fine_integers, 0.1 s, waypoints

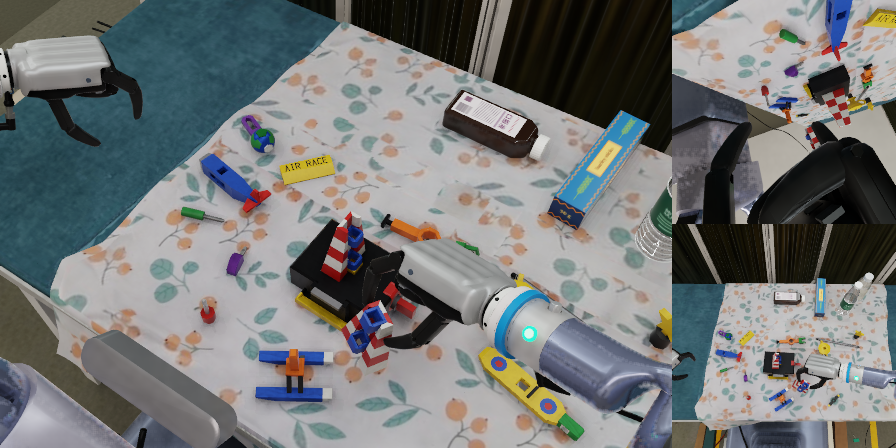R 311 -102 169, -68 48 -56, 51 85 12, 37, tips -36 66 129, -37 124 136, -33 84 80, -50 84 71, -68 90 65. L 363 326 165, -12 -73 -67, 89 -38 25, 52, tips 47 54 130, 50 126 138, 39 83 80, 54 84 68, 70 91 59. Camera 9 -247 822, 48 32 -82, 55 -83 0
31077,-10209,16929,-5161,-21357,-4363,3667,-3612,6611,12924,-3654,12423,13624,-3315,8384,7951,-4978,8419,7132,-6765,8967,6451,36335,32648,16546,20785,12179,-6898,5229,4674,5406,13043,5030,12613,13793,3924,8308,7958,5394,8449,6844,6991,9131,5896

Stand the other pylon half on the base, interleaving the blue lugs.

34956,-8501,17124,-9502,-20657,-6157,0,-3613,6525,12939,-3655,12438,13627,-3315,8384,7951,-4979,8419,7135,-6765,8967,6451,36340,32664,16543,20823,12185,-6860,6035,4673,5525,13037,5031,12532,13775,3928,8307,7963,5394,8449,6845,6991,9131,5896
